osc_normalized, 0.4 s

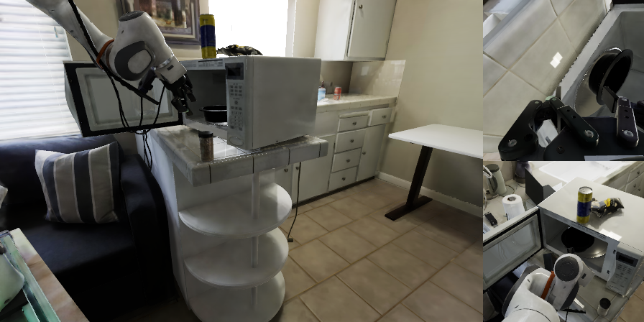R 650 84 142, 63 14 -77, 66 42 62, 66. Camera 59 -628 271, 73 58 -36, 62 -78 -1

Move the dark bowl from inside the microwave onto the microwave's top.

[0.069, 0.086, 0.014, 0.086, -0.015, -0.078, -0.50]
